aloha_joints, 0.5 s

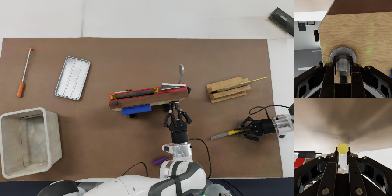R joints -22 23 -15 -123 38 90 18, 380 -498 31, -21 83 -52, -97 -25 0, 18. L joints -40 39 -36 -104 117 87 49, 507 -131 168, 99 13 -2, -13 99 5, 27. Camera 451 16 885, 13 -3 -99, -1 -100 3
[-0.694, 0.676, -0.620, -1.821, 2.047, 1.522, 0.854, 0.31, -0.387, 0.403, -0.254, -2.140, 0.664, 1.576, 0.314, 0.21]

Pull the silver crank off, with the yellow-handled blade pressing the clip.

[-0.695, 0.676, -0.619, -1.821, 2.047, 1.521, 0.854, 0.00, -0.385, 0.302, -0.268, -2.159, 0.630, 1.524, 0.371, 0.00]
